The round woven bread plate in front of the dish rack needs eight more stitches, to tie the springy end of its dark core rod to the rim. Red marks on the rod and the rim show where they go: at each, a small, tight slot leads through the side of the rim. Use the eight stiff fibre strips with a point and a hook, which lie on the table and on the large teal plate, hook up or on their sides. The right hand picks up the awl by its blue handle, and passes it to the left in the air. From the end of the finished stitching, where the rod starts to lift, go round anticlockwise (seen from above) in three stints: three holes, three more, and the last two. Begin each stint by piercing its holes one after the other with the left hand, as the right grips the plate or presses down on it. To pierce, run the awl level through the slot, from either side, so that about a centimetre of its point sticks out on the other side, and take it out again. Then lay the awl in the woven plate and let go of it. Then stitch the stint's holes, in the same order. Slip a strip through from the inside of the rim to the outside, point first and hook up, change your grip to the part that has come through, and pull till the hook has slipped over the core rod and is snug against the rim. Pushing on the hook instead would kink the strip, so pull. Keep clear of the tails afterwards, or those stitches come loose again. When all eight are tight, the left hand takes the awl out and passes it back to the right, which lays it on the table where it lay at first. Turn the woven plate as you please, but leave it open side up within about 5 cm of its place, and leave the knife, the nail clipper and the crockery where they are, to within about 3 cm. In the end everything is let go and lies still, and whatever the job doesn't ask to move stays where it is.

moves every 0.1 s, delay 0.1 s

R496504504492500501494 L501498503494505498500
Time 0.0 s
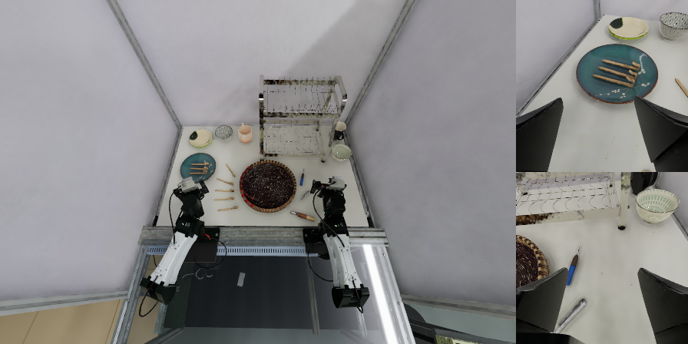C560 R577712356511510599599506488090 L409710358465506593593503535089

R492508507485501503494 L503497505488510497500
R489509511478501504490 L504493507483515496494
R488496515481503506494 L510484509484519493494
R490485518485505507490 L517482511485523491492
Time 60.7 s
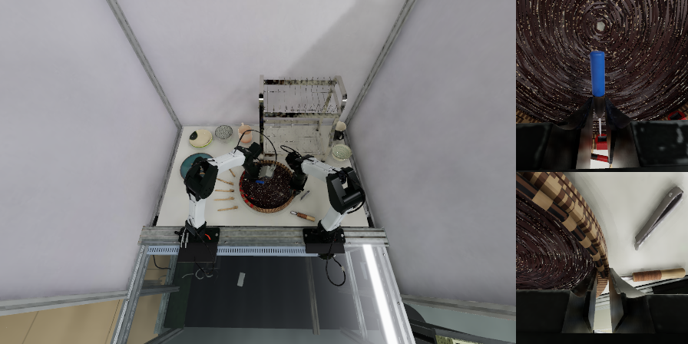C560 R542737348503600497588496452014 L490735370538592488474498404013

R501503499 L497500498
R500503499 L497499499
R500503499 L498498500
R500503499 L500497500
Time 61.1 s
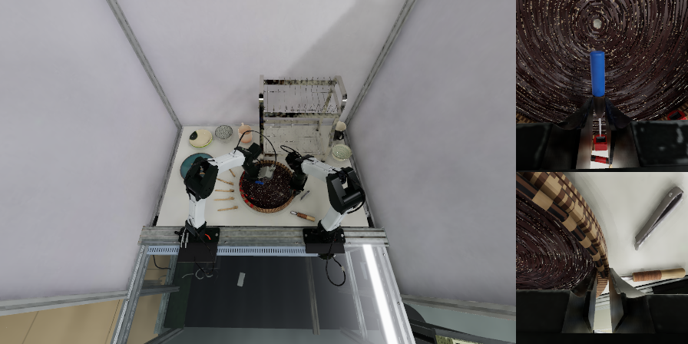C560 R542737348503600497588496452014 L489736369537592487473498404013

R500503499 L501496500
R501503499 L501496500
R501503499 L501496500
R500503499 L501496500
R500503499 L501496500
R500503499 L500497500
R501503499 L500497500
R500503499 L501498500
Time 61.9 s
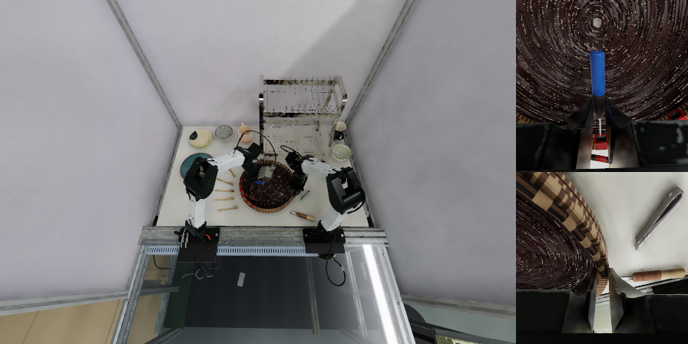C560 R542737348503600497588496452014 L489736369538592488473498404013

R500503499
R500503499
R500503500
R500503499 L499500500
R500503499 L497500501500499501490
R500503499 L495500501
R501503499 L494501501
R501503499 L491502502500500503490
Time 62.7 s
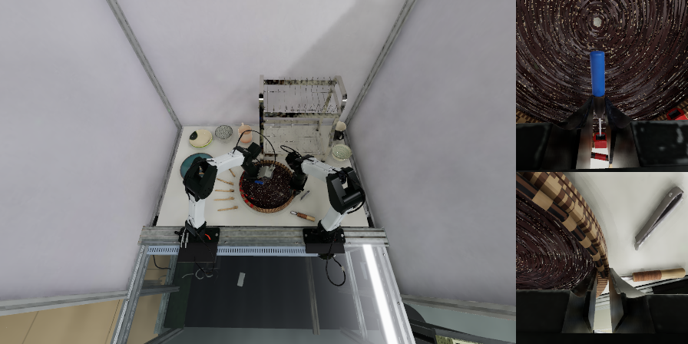C560 R542737348503600497588496452014 L489735370538592487473498404013

R500503499 L490503502501500504490
R500503499 L491502502501500504490
R500503499 L490502503501500504490
R501503499 L488503504502500505490
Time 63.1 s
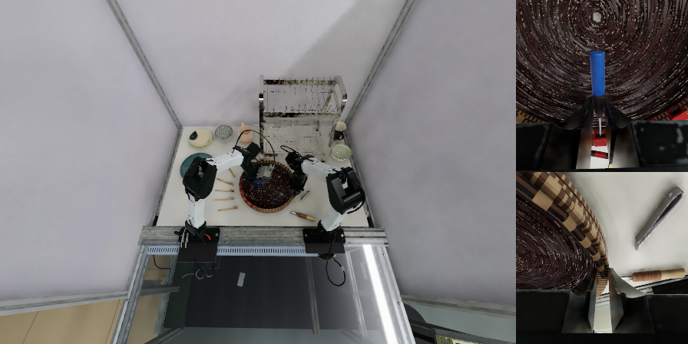C560 R542737348503600497588496452014 L488735370537592487473498404013

R500503499 L487503504502500505490
R500503499 L486503504502500506490
R500503499 L484503505502499506490
R500503499 L484503505502499506490
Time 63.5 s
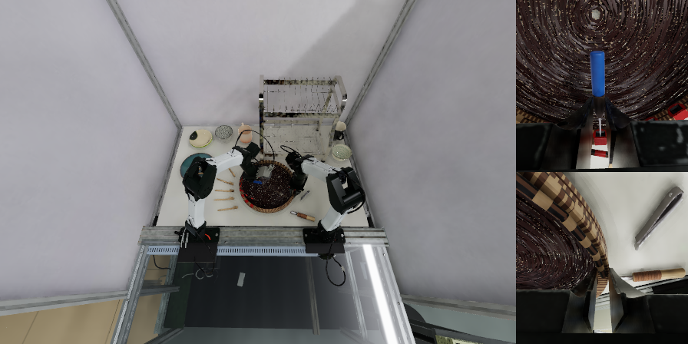C560 R542737348503600497588496452014 L487735370537592487472497404013

R500503499 L485503505502499506490
R500503499 L487503504503499506490
R501503499 L489503504503499506490
R501503499 L489502504503499505490
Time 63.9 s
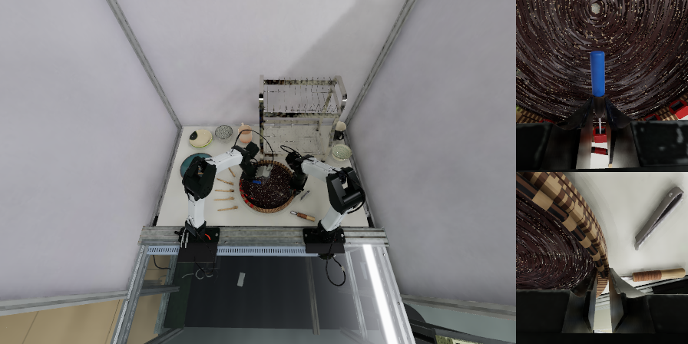C560 R542737348503600497588496452014 L486736370536592487472497404013

R500503499 L490502504502499505490
R500503499 L491502503502499505490
R500503499 L494501503501499503490
R501503499 L498501502
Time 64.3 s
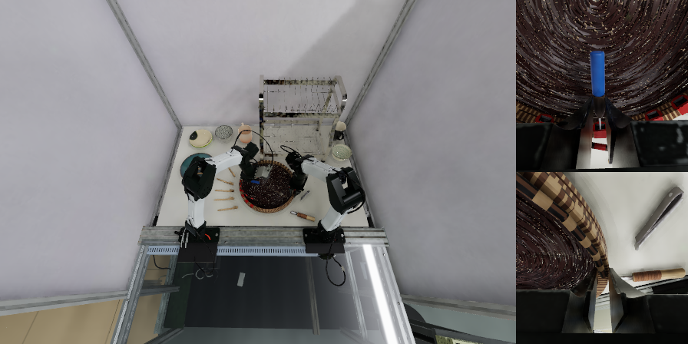C560 R542737348502600497588496452014 L483736371532594489473498404013

R500503499
R500503499 L503500500
R500503499 L503500500
R501503499 L503500500
R501503499 L502500499
R500503499 L502500499
R500503499 L502500499
R500503499 L502500499
R501503499 L502500499
R500503499 L502500499
R500503499 L502500499
R500503499 L502500499
R500503499 L502500499
R501503499
R500503499
R500503499
R500503499 L504501499
R501503499 L506502498500500498490
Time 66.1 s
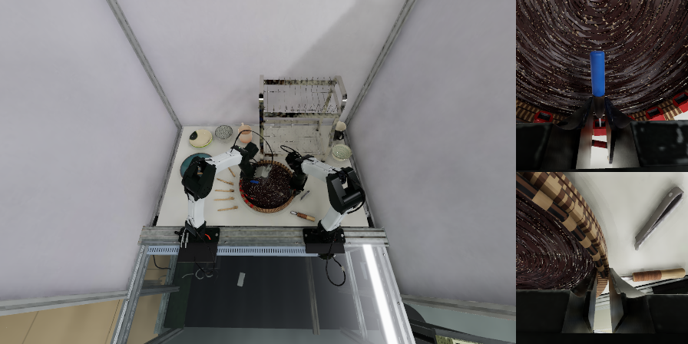C560 R542737348502600497588496452014 L483736371532594489473498404013

R501503499 L511501497499500497490
R500503499 L515501497499500496490
R500503499 L518500497499499495490
R500503499 L521499496499499494490
